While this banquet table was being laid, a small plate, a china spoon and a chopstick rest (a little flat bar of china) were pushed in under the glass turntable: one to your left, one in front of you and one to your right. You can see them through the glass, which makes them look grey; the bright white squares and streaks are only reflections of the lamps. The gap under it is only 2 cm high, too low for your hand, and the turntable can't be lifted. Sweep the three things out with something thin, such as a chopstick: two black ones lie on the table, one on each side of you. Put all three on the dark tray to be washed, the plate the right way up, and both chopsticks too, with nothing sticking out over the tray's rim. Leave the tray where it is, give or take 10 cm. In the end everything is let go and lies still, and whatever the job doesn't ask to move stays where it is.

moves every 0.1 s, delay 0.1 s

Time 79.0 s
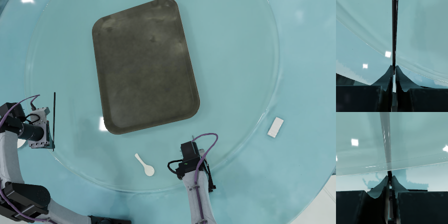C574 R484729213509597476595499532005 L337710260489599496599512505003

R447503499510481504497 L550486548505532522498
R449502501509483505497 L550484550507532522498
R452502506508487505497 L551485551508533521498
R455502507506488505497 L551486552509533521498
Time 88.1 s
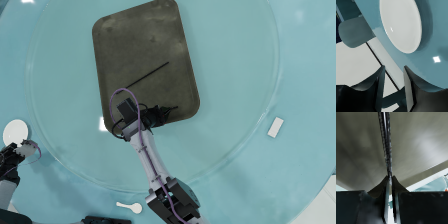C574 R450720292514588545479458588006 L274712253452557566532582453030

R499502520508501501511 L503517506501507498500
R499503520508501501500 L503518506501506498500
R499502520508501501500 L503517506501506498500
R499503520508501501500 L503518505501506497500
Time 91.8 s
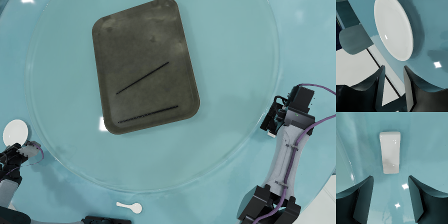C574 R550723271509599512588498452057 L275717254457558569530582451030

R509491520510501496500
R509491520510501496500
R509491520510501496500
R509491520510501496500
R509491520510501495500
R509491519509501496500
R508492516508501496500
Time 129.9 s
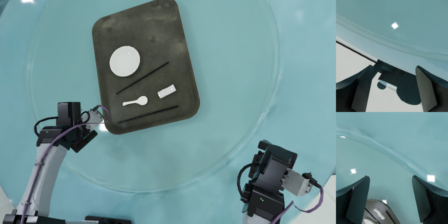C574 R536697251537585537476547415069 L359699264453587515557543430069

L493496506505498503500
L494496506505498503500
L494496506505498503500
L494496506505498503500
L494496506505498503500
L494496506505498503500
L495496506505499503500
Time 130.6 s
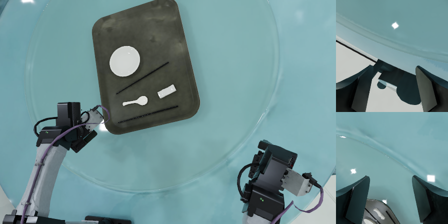C574 R536697251537585537476547415069 L358699265452586515557544431069

L496497504504499502500
L498498502503499501500
hold
hold
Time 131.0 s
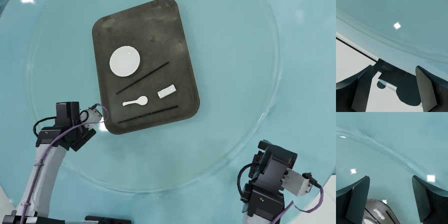C574 R536697251537585537476547415069 L357698266450585517557547432069

hold
hold
hold
hold
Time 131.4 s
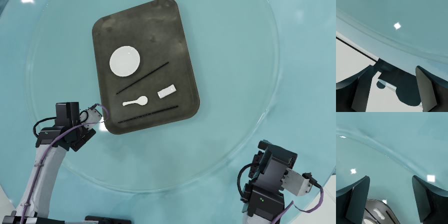C574 R536697251537585537476547415069 L357698266450585518557547433069

done
